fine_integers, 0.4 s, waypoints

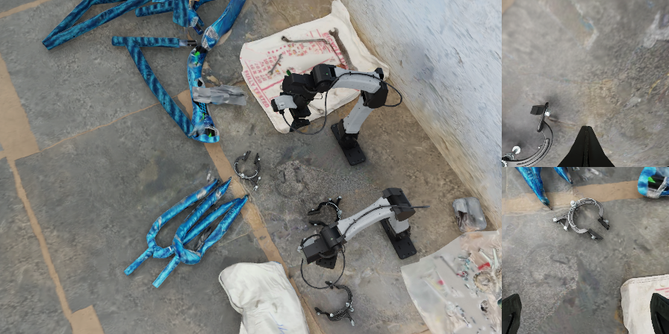R 270 -258 307, 48 1 -88, -2 -100 -2, 98. L 319 229 106, -4 0 -100, -62 -78 2, 0. Camera 829 764 2269, -17 -41 -90, -93 38 0
26991,-25803,30653,-30316,395,-7686,9820,31932,22939,10603,29586,-10296,-542,0

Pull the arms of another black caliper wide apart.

26987,-25800,30654,-30315,394,-7684,9820,26539,6299,10085,31011,-4884,-189,0
